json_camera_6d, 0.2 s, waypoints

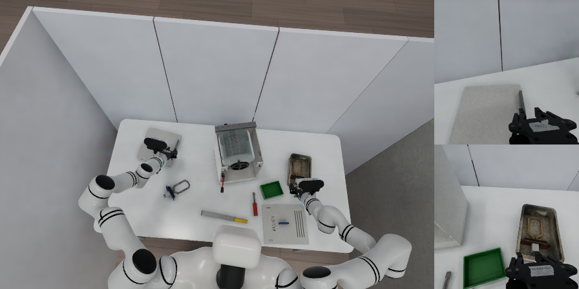R 366 192 1221, -5 -21 98, 100 -5 4, 29. L -221 28 1273, 15 -25 96, 97 24 -9, 26. Camera 1269, 2 -41 -91
{"right": {"position": [0.366, 0.192, 1.221], "rotation": [-0.040, -0.976, -0.214, 0.998, -0.049, 0.036], "gripper": 0.029}, "left": {"position": [-0.221, 0.028, 1.273], "rotation": [0.212, -0.937, -0.277, 0.966, 0.244, -0.086], "gripper": 0.026}}

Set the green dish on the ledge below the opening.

{"right": {"position": [0.332, 0.228, 1.227], "rotation": [-0.136, -0.936, -0.326, 0.975, -0.184, 0.122], "gripper": 0.022}, "left": {"position": [-0.221, 0.028, 1.273], "rotation": [0.212, -0.937, -0.277, 0.966, 0.244, -0.087], "gripper": 0.026}}
